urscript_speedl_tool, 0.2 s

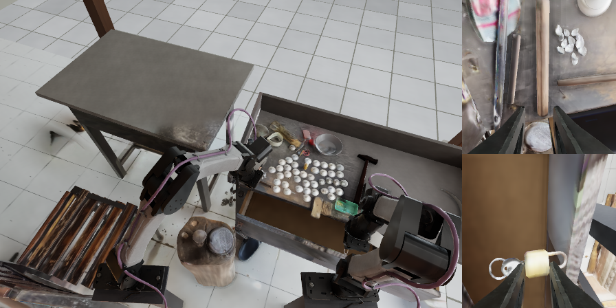R 390 886 246, -4 99 -10, -37 -11 -92, 23. L 62 857 469, 14 97 20, 83 0 -56, 26. Camera 881, 0 82 57, 100 0 0

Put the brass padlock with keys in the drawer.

speedl(in_tool([0.001, -0.014, 0.117, 0.03, -0.04, 0.01]), a=5) # right
rq_move(255) # right
speedl(in_tool([-0.006, -0.001, 0.034, 0.00, 0.00, 0.00]), a=5) # left
rq_move(183) # left
